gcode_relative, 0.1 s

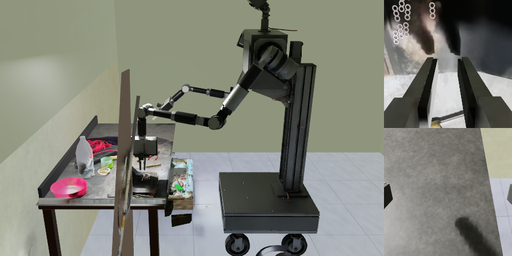R 716 -412 73, 74 0 -67, 0 -100 0, 82. L 702 349 50, 3 -1 -100, 100 2 3, 13. Base. Camera 440 2038 881, 1 -94 -34, -100 -1 0

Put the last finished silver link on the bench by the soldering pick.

T2 G91 G1 X-1.1 Y2.7 Z-0.1 A0.0 B0.0 C0.0 S12.3
